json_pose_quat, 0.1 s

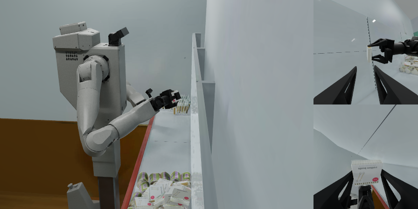R 466 -3 269, 52 85 -2, 39 -26 -88, 66. L 390 80 220, 71 -50 50, -51 -85 -13, 44. Camera 547 -1812 876, -10 93 -34, 99 11 0
{"right": {"position": [0.466, -0.003, 0.269], "rotation": [0.608, -0.713, 0.023, -0.348], "gripper": 0.066}, "left": {"position": [0.390, 0.080, 0.220], "rotation": [0.200, 0.465, -0.188, 0.842], "gripper": 0.044}}

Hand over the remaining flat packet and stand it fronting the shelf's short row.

{"right": {"position": [0.467, 0.005, 0.272], "rotation": [0.620, -0.706, 0.035, -0.340], "gripper": 0.061}, "left": {"position": [0.396, 0.075, 0.224], "rotation": [0.199, 0.464, -0.185, 0.843], "gripper": 0.045}}
